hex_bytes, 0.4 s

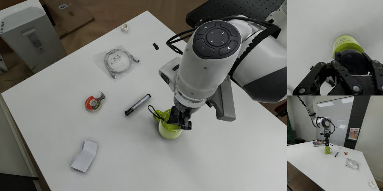R 115 559 215, 2 100 2, -9 2 -100, 52. Camera 691, 0 89 45, 100 0 0

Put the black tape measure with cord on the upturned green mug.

7FB8017FF7FF7F9803D9E
